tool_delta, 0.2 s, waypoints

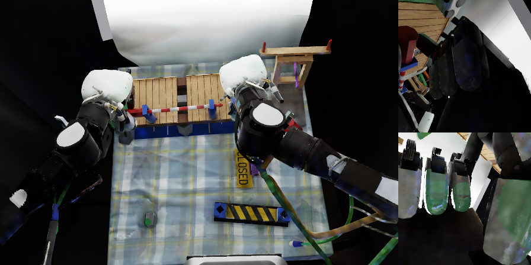R 38 794 366, -43 90 -1, 5 1 -100, 17, tips 51 97 64, 57 57 70, 29 84 -6, 46 77 -14, 60 74 -27. L -204 798 356, 43 90 2, -5 0 100, 18, tips 25 -92 77, 28 -52 82, 19 -76 9, 36 -75 -1, 51 -74 -12. Camera 924, -6 93 36, 100 6 0

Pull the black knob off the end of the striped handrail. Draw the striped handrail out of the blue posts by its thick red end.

R504499498500501501483t500500500 L498500501501499500482t500500500
